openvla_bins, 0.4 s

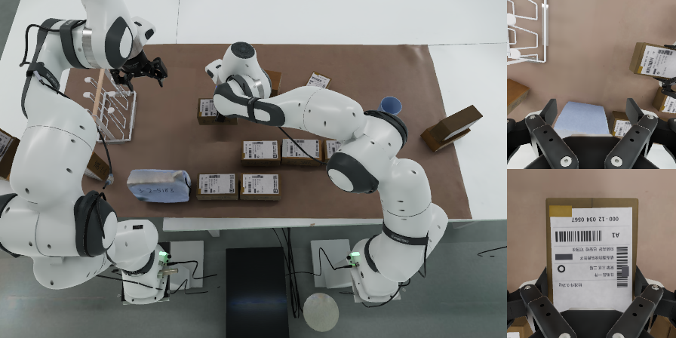R -134 -219 1203, -31 35 89, 0 -93 36, 85. L -329 -252 985, 1 38 93, 99 -16 5, 88. Camera 1135, -1 -37 -93

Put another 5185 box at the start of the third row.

128 128 128 128 128 128 129 128 128 128 128 128 128 255
